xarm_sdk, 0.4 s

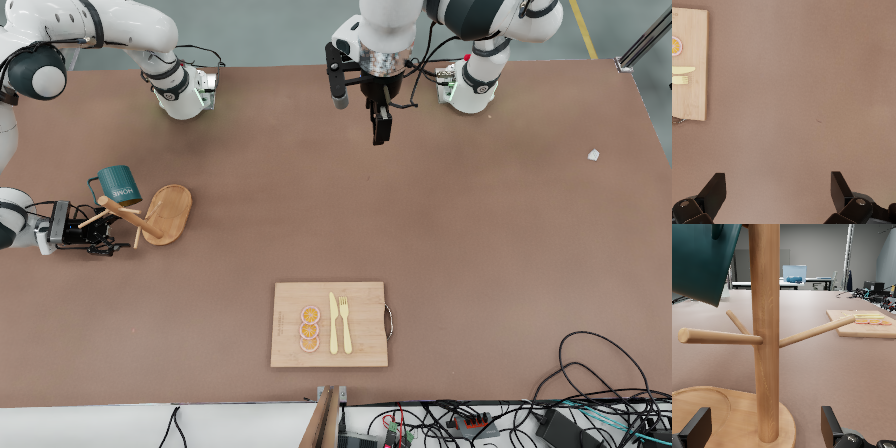R 519 -591 84, -8 97 -25, 100 9 1, 90. L 417 115 433, 0 0 -100, -100 -10 0, 90. Camera 869 34 1040, -35 -1 -94, 2 100 -2
right.set_servo_cartesian([519.0, -591.3, 83.7, 176.9, -75.6, 98.0])
right.set_gripper_position(849)
left.set_servo_cartesian([417.1, 115.3, 432.6, -179.8, 0.0, -84.4])
left.set_gripper_position(850)

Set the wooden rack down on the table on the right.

right.set_servo_cartesian([524.4, -654.6, 133.4, 180.9, -75.5, 95.3])
right.set_gripper_position(850)
left.set_servo_cartesian([417.2, 115.1, 432.6, -179.7, 0.0, -84.5])
left.set_gripper_position(846)
